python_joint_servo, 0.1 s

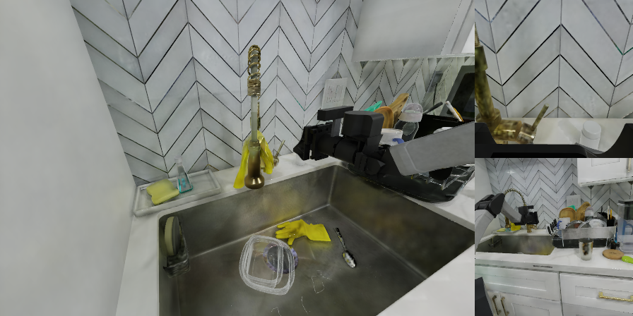R joints 38 139 100 35 0 0, 543 424 358, 79 62 -7, 62 -79 1, 50. Camera -33 471 600, 86 27 -44, 28 -96 -5
arm.servo_j([0.662, 2.433, 1.751, 0.616, -0.003, -0.005])
arm.gripper.move(0.050)

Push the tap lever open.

arm.servo_j([0.669, 2.409, 1.738, 0.617, -0.010, -0.006])
